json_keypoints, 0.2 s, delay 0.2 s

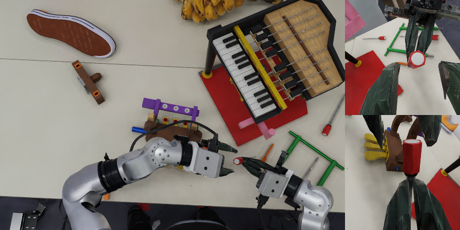R 231 -133 134, 54 76 -35, 82 -38 44, 4. L 227 -99 164, -7 -92 -38, -91 21 -35, 40. Camera 87 38 933, 31 0 -95, -2 -100 0
{"right": {"points": [166.2, -224.6, 176.6, 221.5, -128.6, 128.9, 241.1, -137.7, 139.5]}, "left": {"points": [234.8, 12.3, 209.4, 199.4, -92.4, 153.7, 254.3, -104.8, 174.6]}}

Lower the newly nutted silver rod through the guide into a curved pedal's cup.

{"right": {"points": [166.0, -224.4, 176.6, 223.1, -129.3, 129.8, 239.4, -136.9, 138.5]}, "left": {"points": [234.3, 2.1, 204.8, 200.3, -102.6, 148.2, 255.7, -114.8, 169.9]}}
